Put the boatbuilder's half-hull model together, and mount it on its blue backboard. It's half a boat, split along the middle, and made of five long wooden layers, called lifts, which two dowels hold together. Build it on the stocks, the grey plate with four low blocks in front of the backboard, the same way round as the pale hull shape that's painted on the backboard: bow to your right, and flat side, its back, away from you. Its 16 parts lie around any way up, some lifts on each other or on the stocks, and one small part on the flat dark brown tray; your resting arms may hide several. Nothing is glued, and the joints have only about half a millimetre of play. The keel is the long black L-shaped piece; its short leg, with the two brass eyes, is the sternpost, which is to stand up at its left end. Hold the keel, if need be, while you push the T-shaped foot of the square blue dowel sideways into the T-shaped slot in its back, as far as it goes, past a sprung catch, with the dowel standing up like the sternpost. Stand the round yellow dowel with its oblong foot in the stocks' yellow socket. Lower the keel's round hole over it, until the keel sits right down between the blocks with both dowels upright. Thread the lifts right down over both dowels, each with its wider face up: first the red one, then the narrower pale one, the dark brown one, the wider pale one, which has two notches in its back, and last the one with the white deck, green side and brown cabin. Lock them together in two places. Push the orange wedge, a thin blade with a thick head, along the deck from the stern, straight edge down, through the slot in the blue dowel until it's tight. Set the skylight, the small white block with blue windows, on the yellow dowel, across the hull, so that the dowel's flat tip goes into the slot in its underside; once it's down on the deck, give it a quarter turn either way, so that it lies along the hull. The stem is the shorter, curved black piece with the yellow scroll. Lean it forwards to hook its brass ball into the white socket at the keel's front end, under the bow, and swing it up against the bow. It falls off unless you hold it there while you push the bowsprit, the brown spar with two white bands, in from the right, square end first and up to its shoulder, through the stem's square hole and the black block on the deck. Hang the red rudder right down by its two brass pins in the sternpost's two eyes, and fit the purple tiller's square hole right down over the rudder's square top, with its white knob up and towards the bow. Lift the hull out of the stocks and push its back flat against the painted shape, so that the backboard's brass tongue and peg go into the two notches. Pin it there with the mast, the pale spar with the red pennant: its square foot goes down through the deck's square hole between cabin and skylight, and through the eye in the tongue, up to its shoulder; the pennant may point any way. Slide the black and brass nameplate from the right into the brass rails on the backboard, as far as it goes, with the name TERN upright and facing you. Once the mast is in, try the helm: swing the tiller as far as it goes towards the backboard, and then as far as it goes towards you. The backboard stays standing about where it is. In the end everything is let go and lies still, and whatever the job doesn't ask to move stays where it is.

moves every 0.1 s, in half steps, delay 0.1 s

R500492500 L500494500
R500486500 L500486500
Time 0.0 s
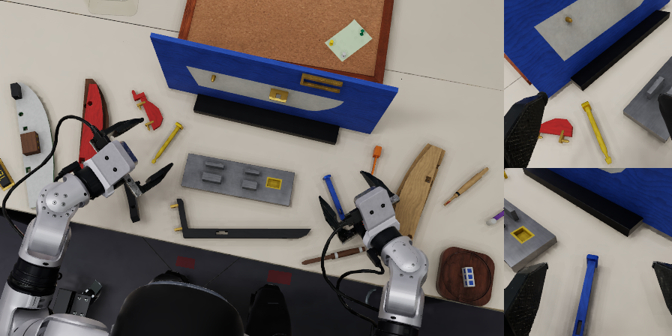C574 R535728303453537580586499551082e545704222 L460711318571535561556525421082e415702246

R505468497 L487478497496496501500
R509452494498504500500 L474470495494494501500
R512432489496506501500 L460464494489490504500
R514420487494506501500 L449462492484486503500
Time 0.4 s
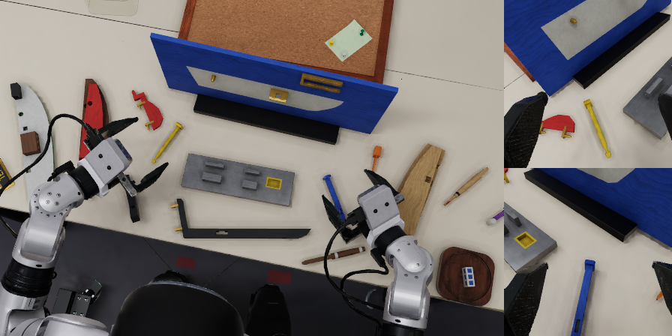C574 R536722303454539580586498551082e547702221 L457708317569537562558523422082e413700246

R549420459483518497500 L421460484475478505500
R579426430471530496500 L397462477465470508500
R596426412464538493500 L383460470459462511500
R599422409462542494500 L381458468457458509500
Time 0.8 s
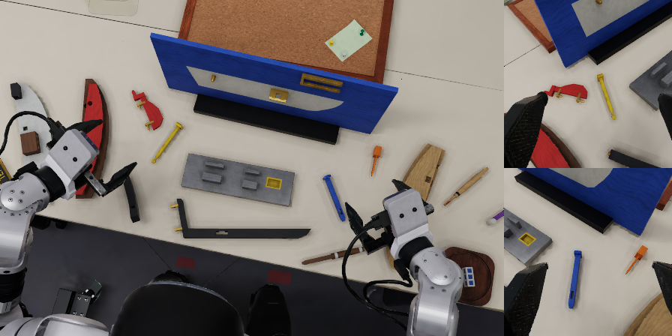C574 R546710294465551579591500541082e553694218 L444702315559551563567513427082e408693246

R589426418466542493500 L393460470459460509500
R578436424468542493500 L402464474463462508500
R557454441475532497500 L426476479473468506500
R544466456481524498500 L444480485480474504500
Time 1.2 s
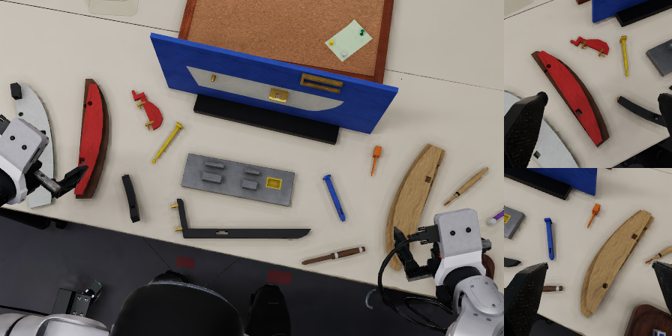C574 R561698281487568572598499518082e559682214 L427696310541569560581503441082e402682248

R526482476490514502500 L468488493490484500500
R512490489497508503500 L481492498496492501500
R505498495 L490496500
R505498497 L492496502
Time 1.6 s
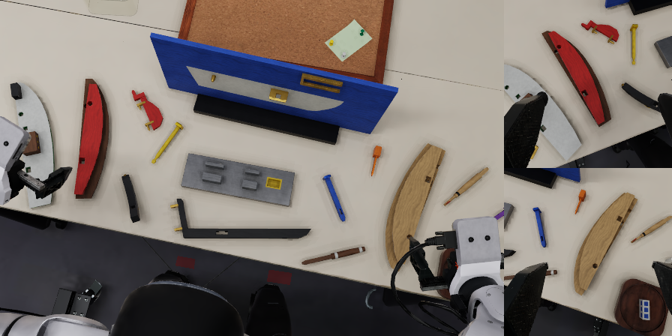C574 R565695277492573568599500511082e560677214 L422694308536573558585500447082e401678248

R506498499 L493494504
R506498499 L493494504
L493496504
L495496503
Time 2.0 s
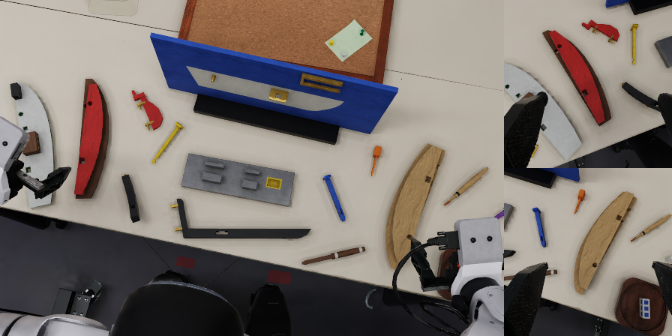C574 R565695277493573568599500510082e560677214 L422694308536573558585500447082e401678248

L497498503
hold
hold
hold
R491502504507494503500 L505504505504508507460
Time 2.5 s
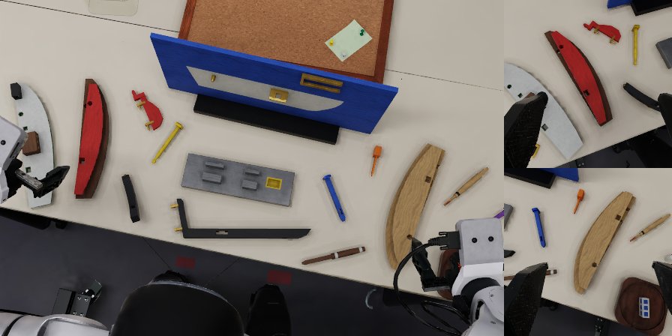C574 R566695276493573568599501510082e560677213 L421694308536573558585500448082e401677248

R481504508513486505500 L513508512507518513460
R472508512520478508500 L522516516511530522460
R466504515526474509500 L529518520514538528479
R457508519535466511500 L538528523518554535491
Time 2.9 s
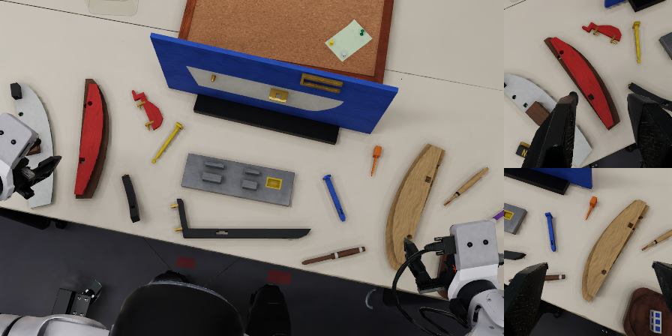C574 R562696278483566573598505519082e558681211 L423695310536573557579509439032e401676248

R447510521542458514500 L546534523519566543500
R439512519546452515500 L549540518522572546500
R436512516548452514500 L548540516524572546500
R441514513543458511500 L546542515524572544500
